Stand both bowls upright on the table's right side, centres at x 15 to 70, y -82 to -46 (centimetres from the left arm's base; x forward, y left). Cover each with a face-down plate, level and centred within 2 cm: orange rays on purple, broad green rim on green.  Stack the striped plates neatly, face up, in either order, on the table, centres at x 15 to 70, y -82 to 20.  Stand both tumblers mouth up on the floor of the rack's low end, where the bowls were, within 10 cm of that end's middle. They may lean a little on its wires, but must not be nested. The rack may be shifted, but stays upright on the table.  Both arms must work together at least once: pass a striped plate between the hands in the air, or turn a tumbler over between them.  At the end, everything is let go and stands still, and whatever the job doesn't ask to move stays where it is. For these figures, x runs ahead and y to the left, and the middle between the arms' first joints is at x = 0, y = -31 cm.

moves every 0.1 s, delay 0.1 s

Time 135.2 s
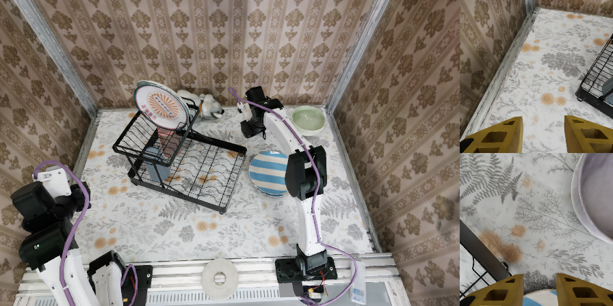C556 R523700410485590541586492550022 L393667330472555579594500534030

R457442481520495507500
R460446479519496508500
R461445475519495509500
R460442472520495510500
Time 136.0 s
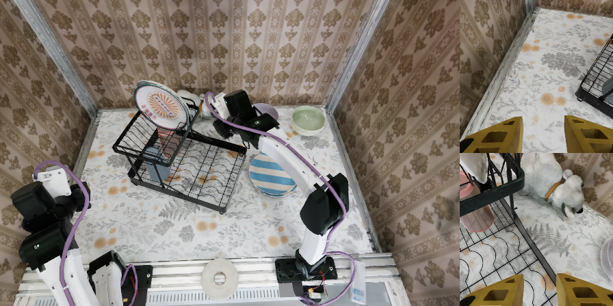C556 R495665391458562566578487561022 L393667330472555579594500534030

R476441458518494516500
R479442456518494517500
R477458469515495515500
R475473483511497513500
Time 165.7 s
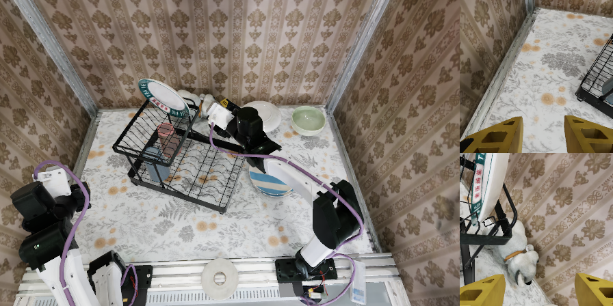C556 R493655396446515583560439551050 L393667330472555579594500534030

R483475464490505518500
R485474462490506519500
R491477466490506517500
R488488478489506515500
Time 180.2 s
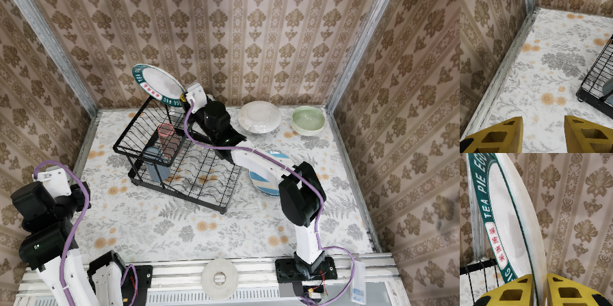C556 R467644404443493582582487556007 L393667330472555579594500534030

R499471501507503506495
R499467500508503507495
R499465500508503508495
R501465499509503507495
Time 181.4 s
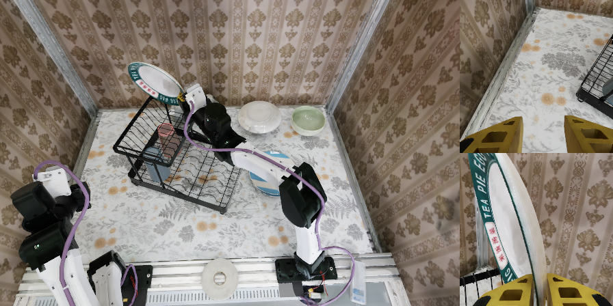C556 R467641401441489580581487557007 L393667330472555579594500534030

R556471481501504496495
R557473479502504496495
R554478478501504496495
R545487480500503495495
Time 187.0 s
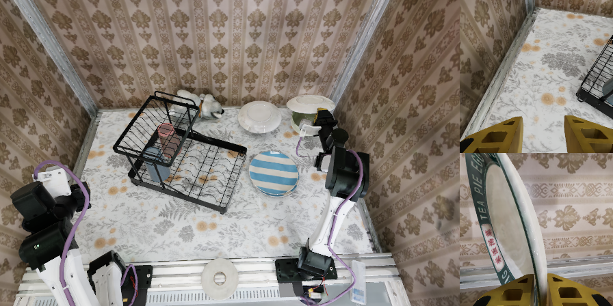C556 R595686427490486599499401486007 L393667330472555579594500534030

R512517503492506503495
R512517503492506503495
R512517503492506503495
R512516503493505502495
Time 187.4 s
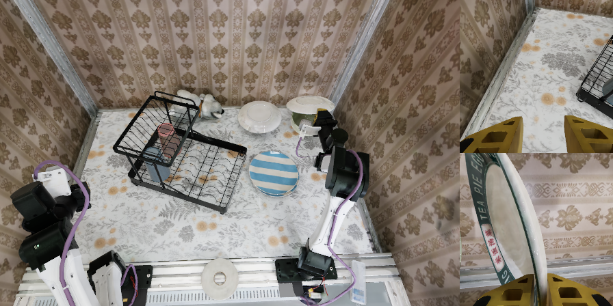C556 R595687427490487599500401487007 L393667330472555579594500534030

R512514503493506502495
R512513503494506502495
R512514503494506502495
R512513502494505502495
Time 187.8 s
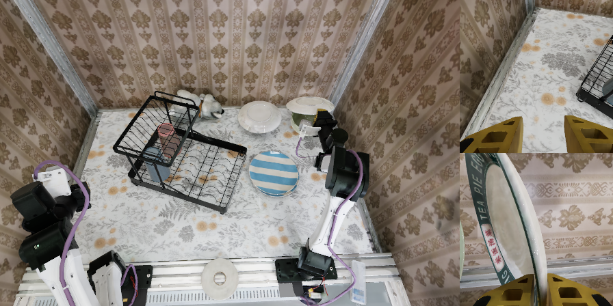C556 R595687428491488599500401488007 L393667330472555579594500534030

R512513502494506502495
R511513503494505502495
R511513502494505502495
R511513502494506502495
R511513503494506502495
R512513502494505502495
R512513502494506502495
R508525502490504503529
R504536501487502505529
R507548496481504506520
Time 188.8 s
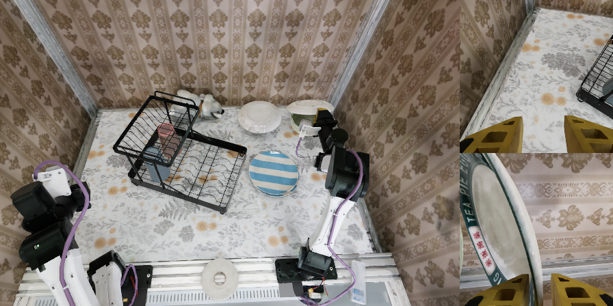C556 R595687428490487599500401487024 L393667330472555579594500534030

R510557491477506506500
R514567487473508506500
R518569484471509505500
R518568483472509504500
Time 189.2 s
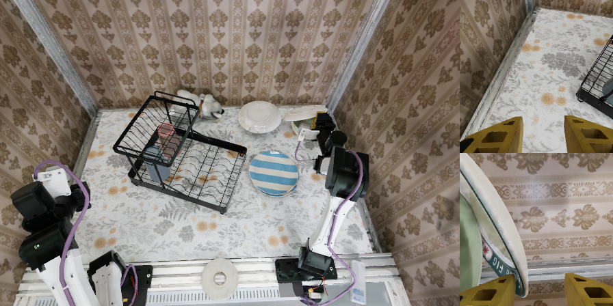C556 R594693426491494599502400495035 L393667330472555579594500534030

R518574483471509504500
R515571486472508504500
R512576486472507505500
R511571487474507505500
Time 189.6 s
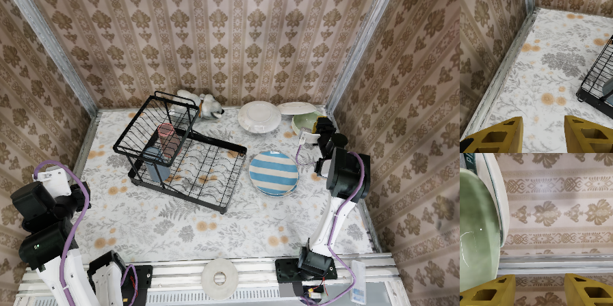C556 R596698424493500600501400500035 L393667330472555579594500534030

R511580485472507505500
R511578486473507505500
R511576487473507505500
R511574488474507505500
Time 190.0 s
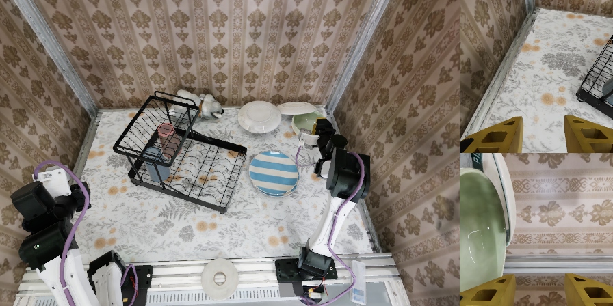C556 R596699423493502600501400502035 L393667330472555579594500534030

R511574488474507506500
R511574488474507506500
R511574488474507506500
R511574488474507506500
R511573488474507506500
R511573488474507506500
R509579487473505506500
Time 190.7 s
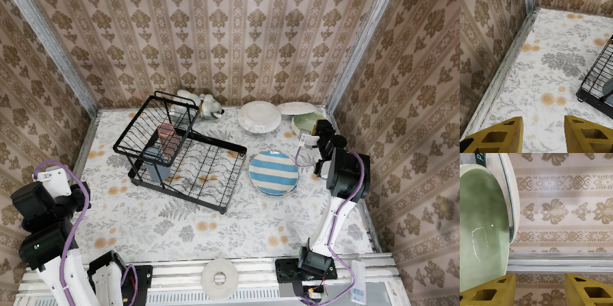C556 R597701423494504600501400504035 L393667330472555579594500534030

R508572488475505505500
R506577487475504505500
R505572487476504505500
R505578487476504505500
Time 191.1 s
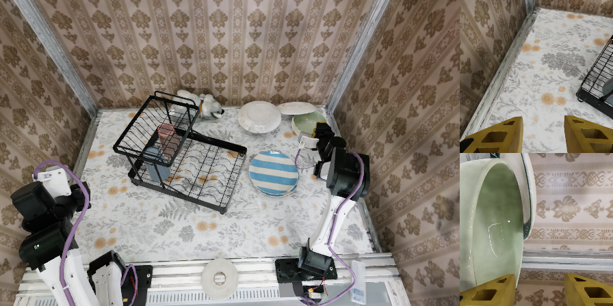C556 R597705422495507600501400507035 L393667330472555579594500534030

R505578487475504505500
R505578487475504505500
R505578487473504506500
R505578487473504507500
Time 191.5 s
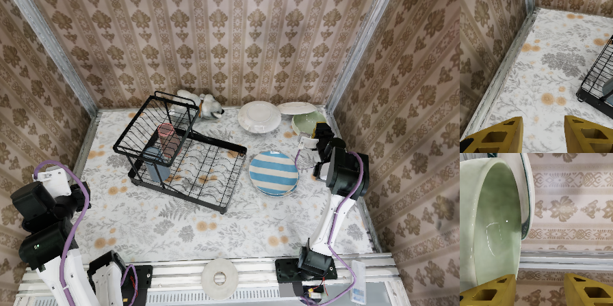C556 R597705423495504600499400504034 L393667330472555579594500534030

R505578487473504507500
R505578487473504507500
R505578487473504507500
R505578487472504507500
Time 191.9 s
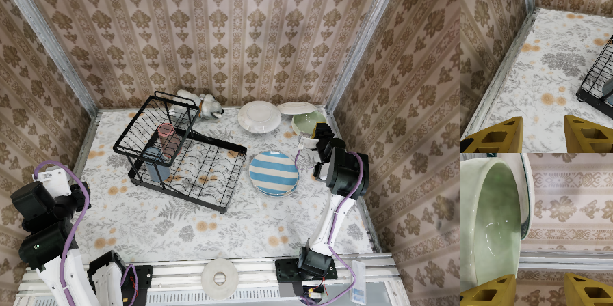C556 R597705423495504600499400504034 L393667330472555579594500534030

R505578487472504507500
R505578487472504507500
R505578487472504507500
R505578487472504507500
R505577487472504507500
R500500500500500500500
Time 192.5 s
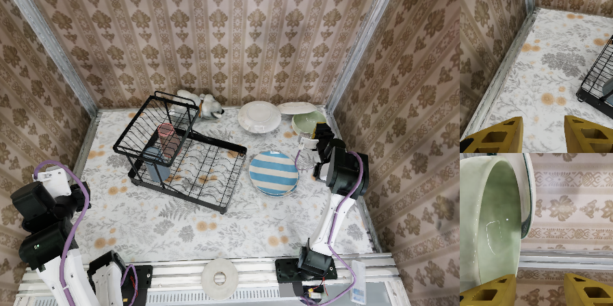C556 R598706422496503600498400503034 L393667330472555579594500534030

R500500500
R500503500
R500507500496500502500
R500510500495500502500
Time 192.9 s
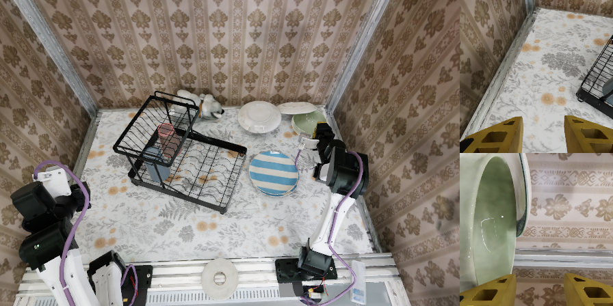C556 R598704422496500600496400500034 L393667330472555579594500534030

R500511500494500502500
R500512500494500502500
R500513500493500503500
R500513500493500503500
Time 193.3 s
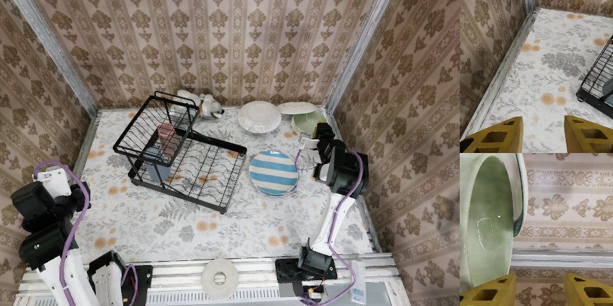C556 R598704422496499600495400499034 L393667330472555579594500534030

R500513501493500503500
R500512503491499503500
R499511507489499503500
R499509511486497502500
R498505516484496502500
R495497518482495502500
R492494517480494503500
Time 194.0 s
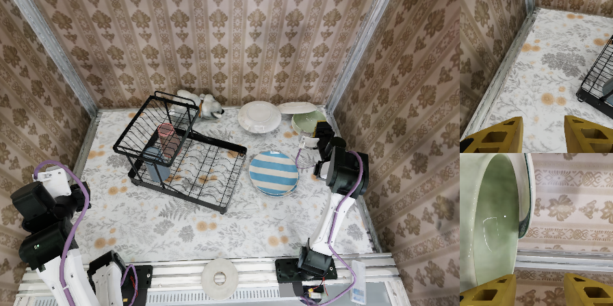C556 R599705425496504600494400503034 L393667330472555579594500534030

R489491513478493503500
R485487510478491503500
R482483505478490503500
R479479501479490503500
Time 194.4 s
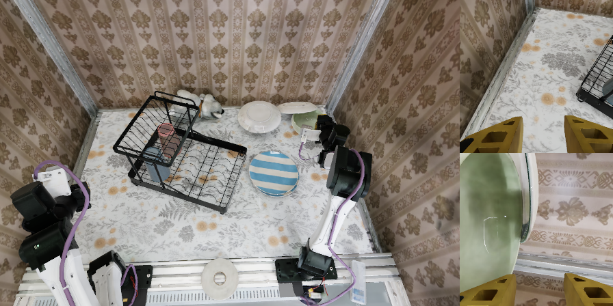C556 R600703430493517598493402517034 L393667330472555579594500534030

R477478496480490504500
R475479492481490504500
R475481489482490504500
R476483487484491504500
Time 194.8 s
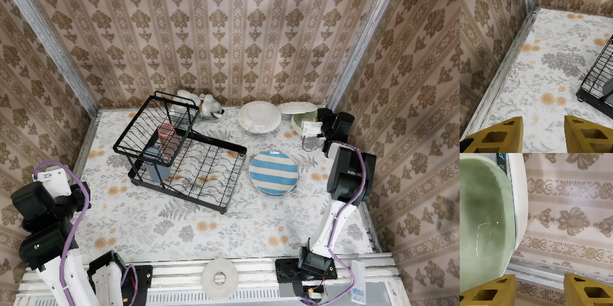C556 R598697432488529595492404528034 L393667330472555579594500534030

R479485487487493504500
R481486488490494504500
R482486490493495504500
R483484491494495503500
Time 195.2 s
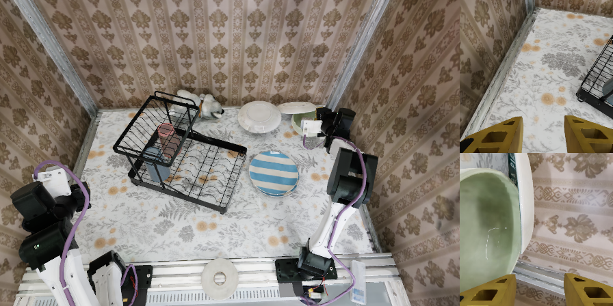C556 R596698430486536592492407536034 L393667330472555579594500534030

R484481492496495503500
R485481493496495503500
R485480493496495503500
R485480493496495503500
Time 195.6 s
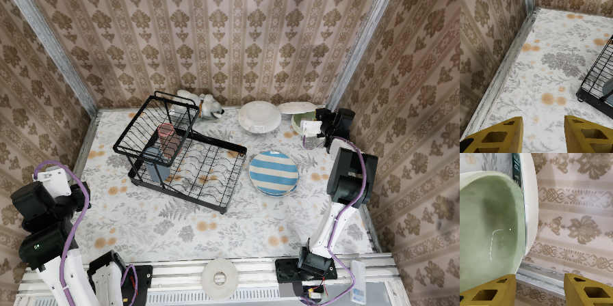C556 R596698430485538591492407537034 L393667330472555579594500534030

R485479493497495503500
R485479493497495503500
R486479493497496503500
R486479493497496503500
R486479493497496503500
R486479493497496503500
R486479493497496503500
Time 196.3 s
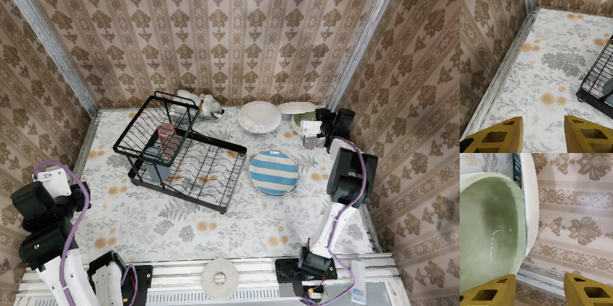C556 R595698430485538591492407537034 L393667330472555579594500534030

R487481494497496503500
R490489494496497503500
R494503494494498503500
R497516493492499503500
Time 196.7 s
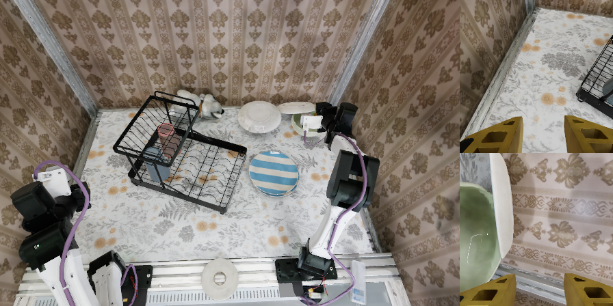C556 R593689430482533592490406532034 L393667330472555579594500534030

R497519493491500503500
R498518494492500503500
R498518494492500503500
R498517494492500503500
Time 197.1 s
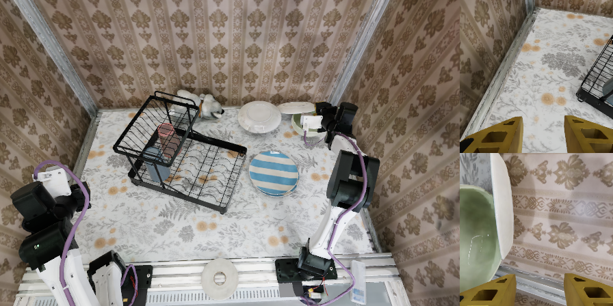C556 R592689430481534592490406533034 L393667330472555579594500534030

R498517494492500503500
R498517494493500503500
R498516494493500503500
R498516494493500503500
R498516498494500502516
R499516502496500502516
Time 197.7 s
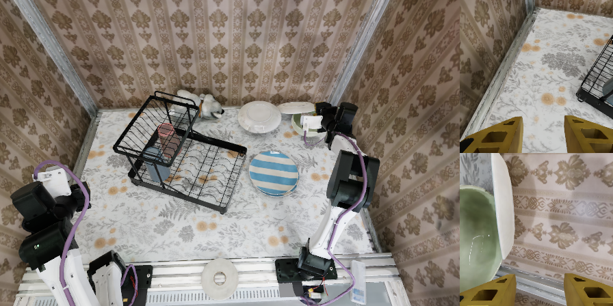C556 R592689430481534592491406533038 L393667330472555579594500534030

R497520509497501502509
R496524515497502503500
R496532519496502504500
R498543518494503504500
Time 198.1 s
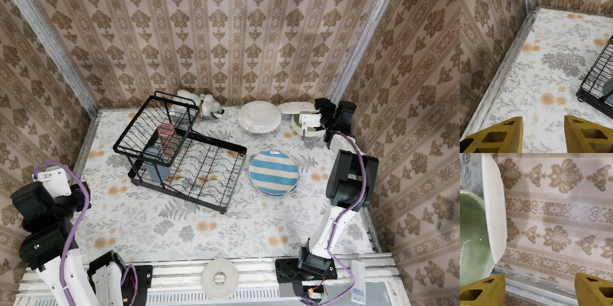C556 R590687432480531593490405530050 L393667330472555579594500534030

R502545512492504504500
R503543510492504504500
R504537510494504504500
R504534511494504503500
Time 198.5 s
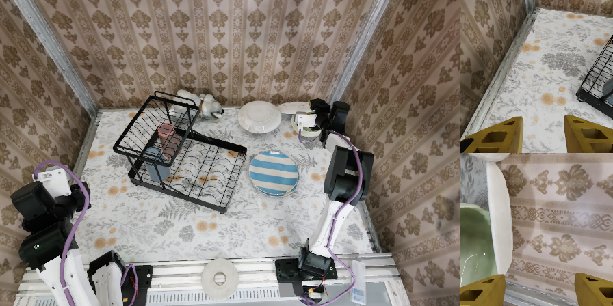C556 R588692436478532592491405531050 L393667330472555579594500534030

R504535508494504503500
R504535507493504503500
R504535508493504503500
R504535509492504503500
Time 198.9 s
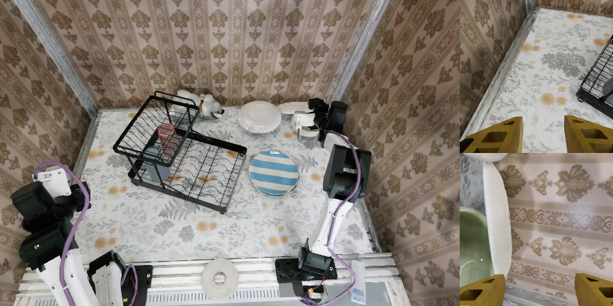C556 R588694438478531592491405530050 L393667330472555579594500534030

R504535508492504503500
R504533504493503502500
R505533500494502502500
R505533499494503502500
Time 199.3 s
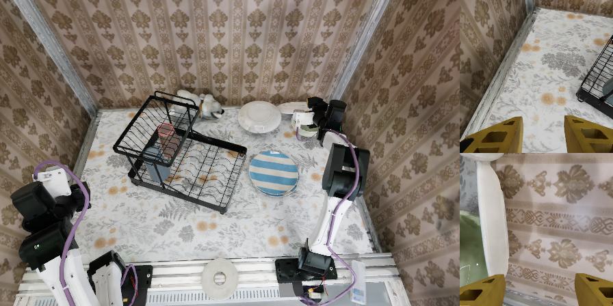C556 R587694440478530593491405529050 L393667330472555579594500534030

R505534499494503502500
R505536499493503502500
R505538498492503502500
R505539498491503503500
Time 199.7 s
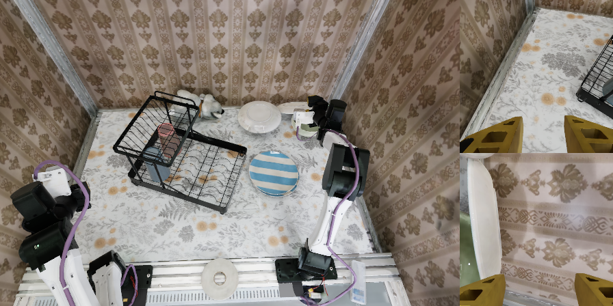C556 R587692440478528594491404526050 L393667330472555579594500534030

R504540497491503503500
R504540497491503503500
R504540497491503503500
R504541497490503503500
R504541497490503503500
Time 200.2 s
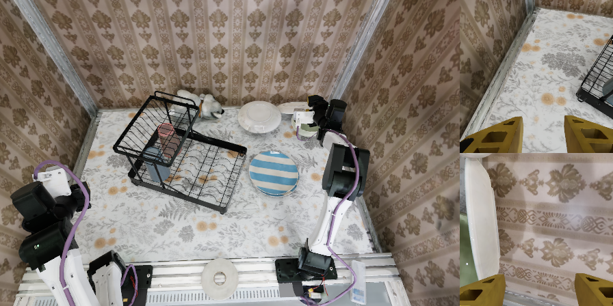C556 R587692441478527594491404526050 L393667330472555579594500534030

R503539497491503503500
R503535497491502503500
R503534496492502503500
R503534496491502503500
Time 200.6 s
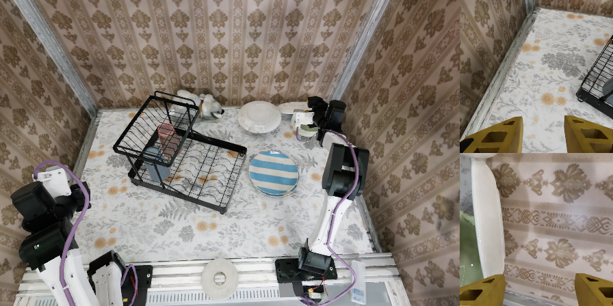C556 R587693441478528593491404527050 L393667330472555579594500534030

R502534497491502503500
R503534497492503503500
R503534497492503503500
R503533496492503503500
R503533496492502503500
R503533496492502502500
R502533497492502502500
R502533497492502502500
R500500500500500500500
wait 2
R501503500
R501503500
R501503500
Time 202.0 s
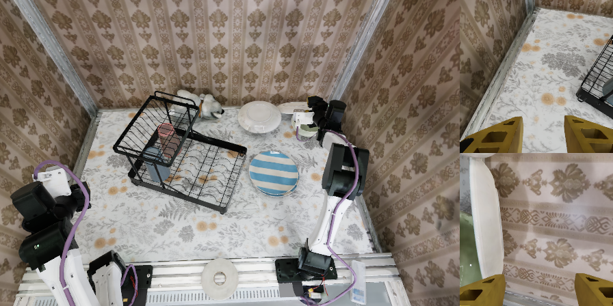C556 R587693441478528594491404526050 L393667330472555579594500534030

R502511498496501501500
R503518496493502502500
R504526494491503502500
R505533492489504503500
R505539490487505503500
R505544489485505504500
R505545489485504504500
R503531492489503503500
R501519496493501502500
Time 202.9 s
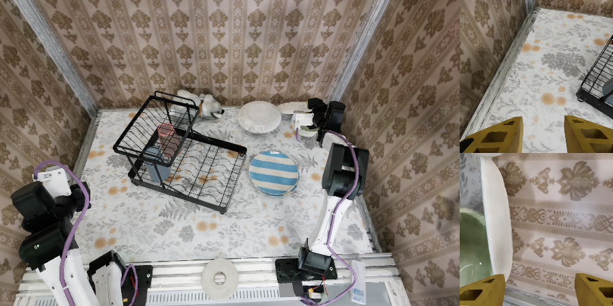C556 R588696440479531593491405529050 L393667330472555579594500534030

R502518496493501502500
R502519496493501502500
R502519496493502502500
R503519496493502502500
R503519496493502502500
R503519496493502502500
R503519496493502502500
R503519496493502502500
R502518496494502502500
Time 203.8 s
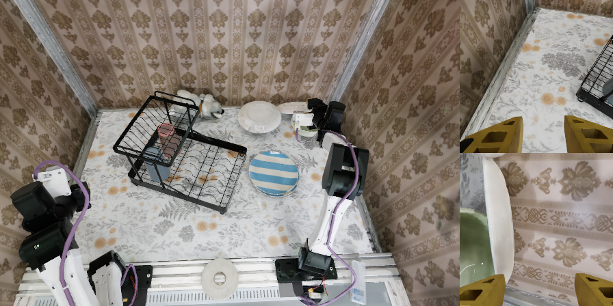C556 R588696440479531593492405530050 L393667330472555579594500534030

R502516497495501502500
R502513497496501501500
R502512498497501501500
R502511498497501501500
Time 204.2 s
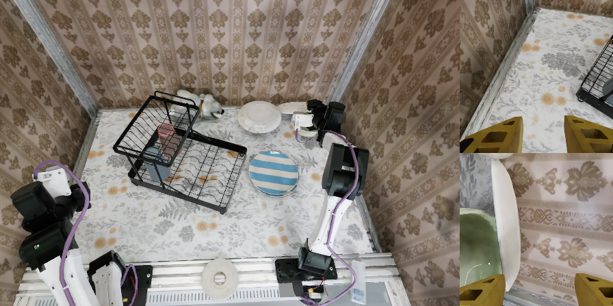C556 R588697439479533592492406532050 L393667330472555579594500534030

R502511498497501501500
R502511498497501501500
R502511498497501501500
R502510498497501501500
R502510498
R502510498
R502510499
R502509499
R502509499
R502509499
R502509499
R502509499
R502508499
R501508499
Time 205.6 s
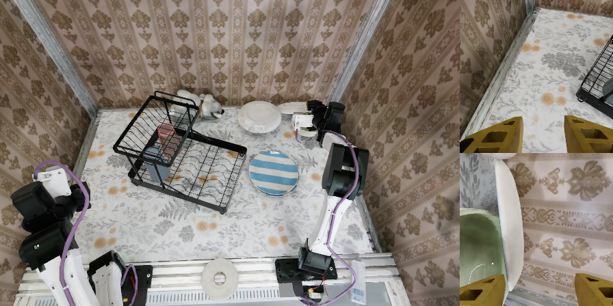C556 R588698439479535592493406534050 L393667330472555579594500534030

R501508499
R501508499
R501508499
R501508499
R501507499
R501507499
R501506499
R501504499
R501504499
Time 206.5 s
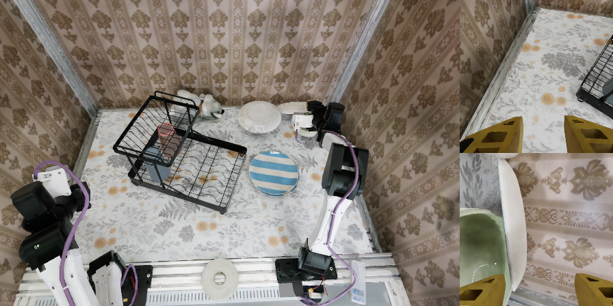C556 R588699439480535591493406535050 L393667330472555579594500534030

R501504499
R501504499
R501504499
R501504499
R501507502
R501510505498500500500
R500512506497500500500
R500508508497500500500
R499499512
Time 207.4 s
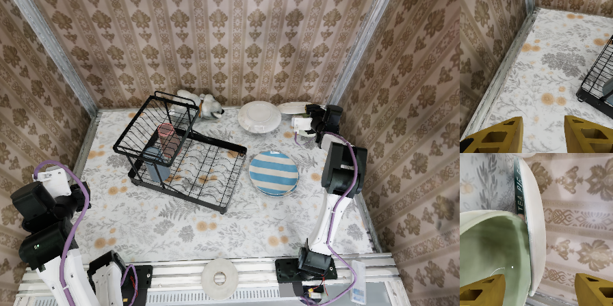C556 R588706439479540590494408539050 L393667330472555579594500534030

R497492517
R495495518502500499500
R495496519
R495492515
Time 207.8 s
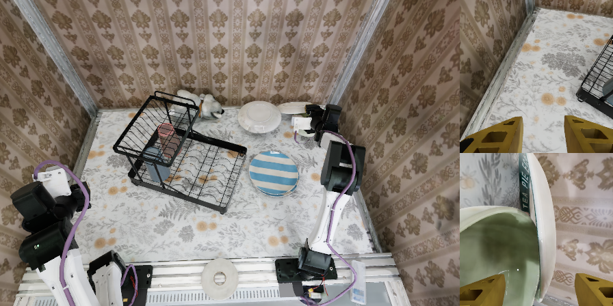C556 R589708442481541589495409541050 L393667330472555579594500534030

R493492514
R493492513
R493492515
R493491512
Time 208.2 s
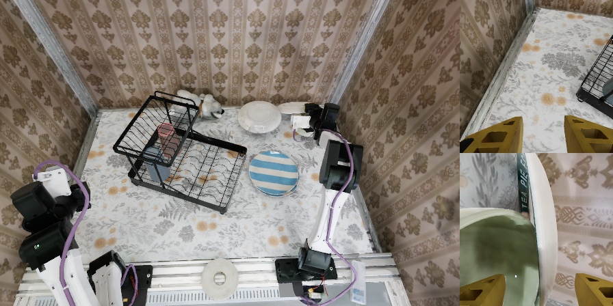C556 R589709445481541589495409541050 L393667330472555579594500534030

R494484509504499499500
R495478505505498499500
R495477505506498499500
R495478506505498498500
R495478506505498498500
R495478506505498498500
R495478506505499498500
R494478506505498498500
R495478506505498498500
R496478506505498498500
R495478506505499498500
R495478506506498498500
R495478506505498498500
R496478506505499498500
R495478506505498498500
R495478506505499498500
R500500500500500500500
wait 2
R497499501
R500487503505499499460
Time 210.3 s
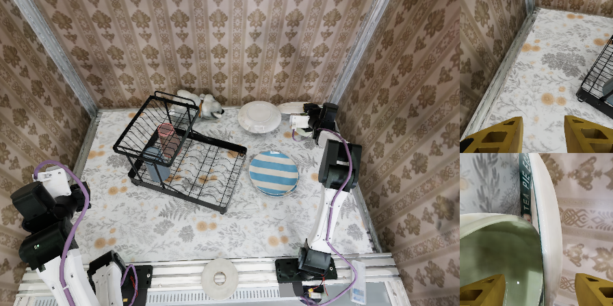C556 R588710446481542589495409541050 L393667330472555579594500534030

R502476505510499499460
R504472505512499499469
R506473504511499499489
R507470504512499499491
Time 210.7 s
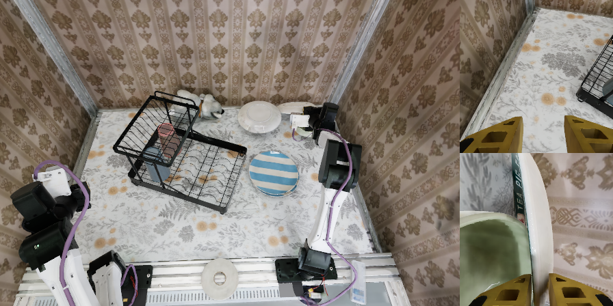C556 R589709446481539590495408538010 L393667330472555579594500534030

R509466505514499499491
R510463505515499499491
R509460506516499498491
R508458506517499497492
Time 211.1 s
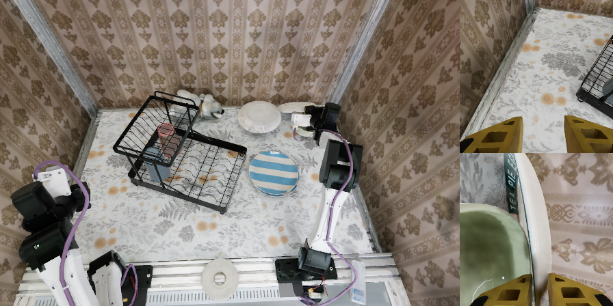C556 R590707447482535592497406535009 L393667330472555579594500534030

R506456506517499497492
R505454506518498496493
R505452506518498496493
R505451505518498496494
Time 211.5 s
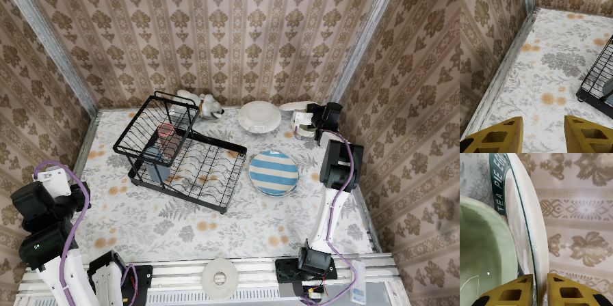C556 R591704448483530594498405530008 L393667330472555579594500534030

R505450505519498496494
R504448505519498495494
R504446504520498495495
R503444504520498495495
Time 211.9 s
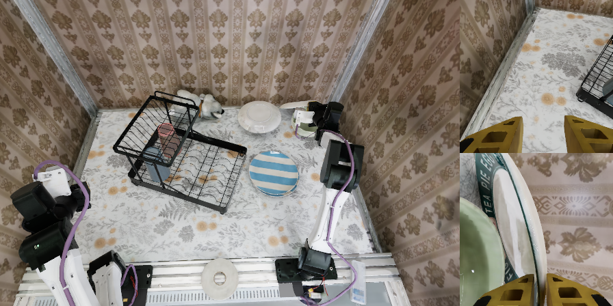C556 R593701449483526595499403526006 L393667330472555579594500534030

R503442503521498495495
R503439503523497495495
R503434503524497494495
R502439504522498495495
